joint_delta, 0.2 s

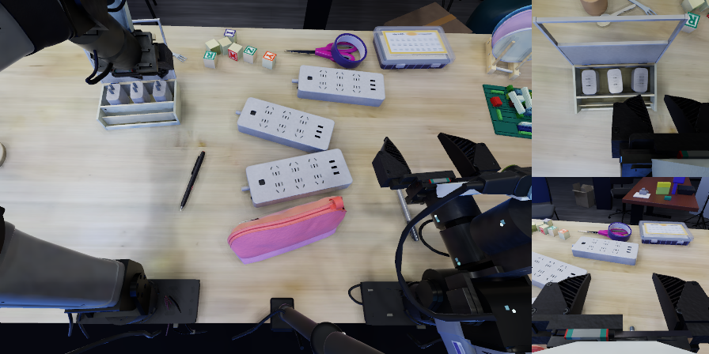R joints 2 1 0 -7 -3 -2, 259 -227 147, 99 9 -13, 10 -99 3, 97. L joints 2 93 72 -38 0 -3, 418 267 128, 51 4 -86, 9 -100 1, 39. Camera 16 41 522, 40 -2 -91, 1 -100 3

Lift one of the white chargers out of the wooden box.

L507550550478500496499
